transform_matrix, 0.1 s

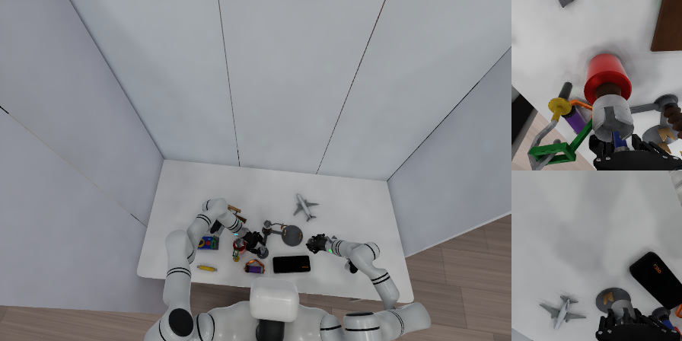R 321 -201 115, 32 36 -88, -76 66 0, 36. L 305 20 77, -26 -52 -81, 90 -44 -1, 36. Camera 27 21 1349, 46 1 -89, 1 -100 -1
right matrix: -0.573 -0.756 0.317 0.321 -0.663 0.655 0.362 -0.201 -0.481 -0.003 -0.877 0.115; gripper: 0.036
left matrix: 0.350 0.899 -0.262 0.305 0.732 -0.437 -0.523 0.020 -0.585 -0.009 -0.811 0.077; gripper: 0.036

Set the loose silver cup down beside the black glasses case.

right matrix: -0.668 -0.643 0.375 0.320 -0.561 0.766 0.314 -0.218 -0.489 -0.001 -0.872 0.086; gripper: 0.000
left matrix: 0.353 0.898 -0.263 0.303 0.732 -0.440 -0.520 0.016 -0.583 -0.009 -0.812 0.069
